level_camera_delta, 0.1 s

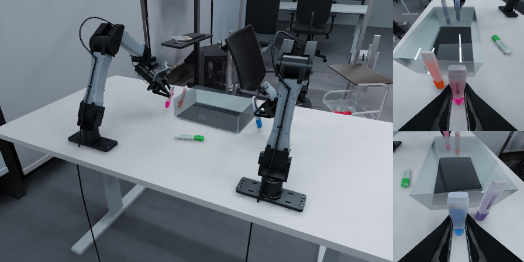R 249 536 1114, -68 56 47, 56 -2 83, 24. L -128 530 1301, 74 57 -35, -43 1 -90, 24. Camera 616, 0 49 87, 100 1 0

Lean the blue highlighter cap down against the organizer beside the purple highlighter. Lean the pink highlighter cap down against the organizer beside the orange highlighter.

R495490503503498502487 L507490493501503494487
